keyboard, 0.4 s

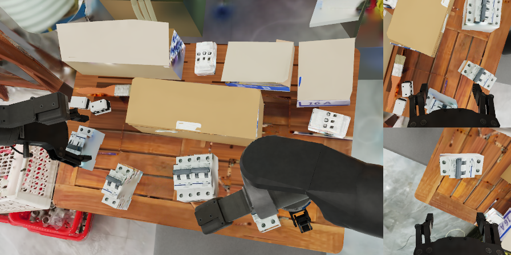R -25 715 58, 0 100 1, -35 -1 94, 71. L -409 695 181, 44 89 6, 14 0 -99, 72. Camera 866, -26 93 25, 96 27 0

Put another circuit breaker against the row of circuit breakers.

R> w1 L> f20 s34 e16 j5
